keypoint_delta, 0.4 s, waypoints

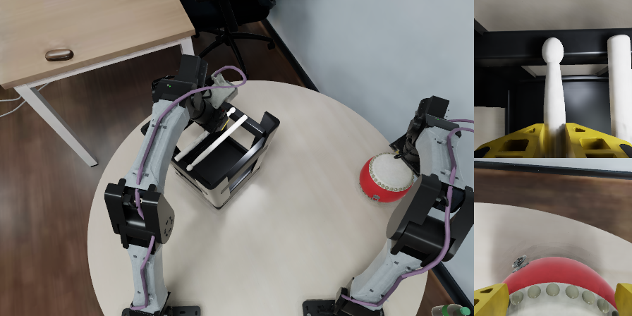R 476 770 426, 36 92 18, 46 0 -89, 67. L -68 675 510, 34 86 38, 75 0 -67, 13. Camera 889, -2 87 50, 100 2 0

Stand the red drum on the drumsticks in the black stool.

R484526496499499502501499503 L502481499512500491489499512
